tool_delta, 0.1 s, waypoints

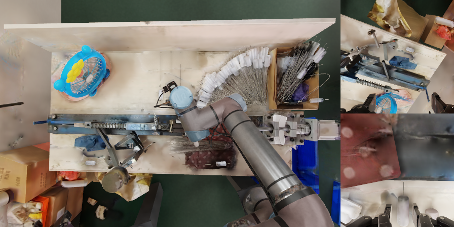R 7 942 46, 1 100 -2, -100 1 1, 35. L -365 550 -303, -14 89 43, -94 1 -34, 87. Camera 965, -5 100 0, 100 5 0

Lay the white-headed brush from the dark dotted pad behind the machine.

R501490420500502488517
